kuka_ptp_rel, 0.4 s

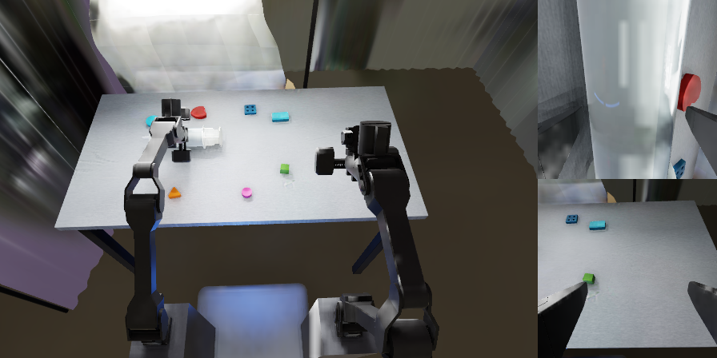R joints 0 70 74 -44 0 1, 355 -251 290, 77 0 -63, -1 -100 -1, 86. L joints -1 147 128 -34 -1 -90, 637 236 45, 60 0 -80, 80 -2 60, 86. Camera -112 -34 918, 54 -2 -84, -4 -100 0

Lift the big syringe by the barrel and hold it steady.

L: PTP_REL {A1 0.00, A2 0.76, A3 0.78, A4 -0.05, A5 0.00, A6 0.00}
